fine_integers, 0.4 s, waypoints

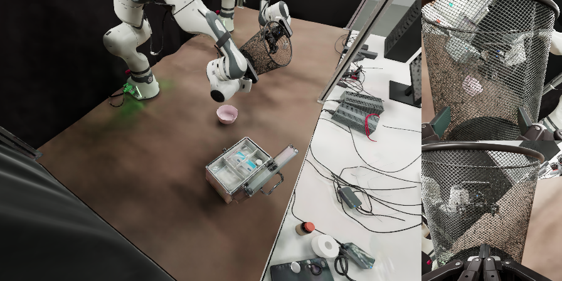R 542 -220 206, 3 99 -11, 73 -9 -68, 0. L 543 -8 222, 0 -100 -9, -72 -6 69, 88. Camera 824 -1099 768, -30 49 -82, 85 53 1
54224,-22039,20599,-15859,-6587,-6325,0,54276,-769,22244,15573,-6643,6058,8840

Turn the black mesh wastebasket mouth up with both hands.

55751,-22085,19228,-14225,-11221,-9623,44,55706,-3679,20148,14348,-11083,9760,8763
